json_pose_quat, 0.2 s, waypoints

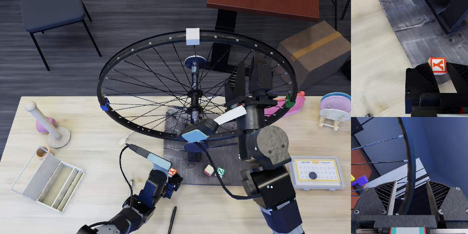R 414 -131 626, 95 3 30, -27 -35 90, 56. L 349 49 53, 70 -35 -63, -44 -90 0, 36. Camera 7 1 1117, 48 3 -88, 2 -100 -3
{"right": {"position": [0.414, -0.131, 0.626], "rotation": [0.451, 0.478, 0.349, 0.668], "gripper": 0.056}, "left": {"position": [0.349, 0.049, 0.053], "rotation": [0.099, 0.879, -0.204, 0.420], "gripper": 0.036}}

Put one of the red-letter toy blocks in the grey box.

{"right": {"rotation": [0.451, 0.479, 0.350, 0.667]}, "left": {"position": [0.348, 0.050, 0.050], "rotation": [0.097, 0.881, -0.205, 0.415], "gripper": 0.028}}
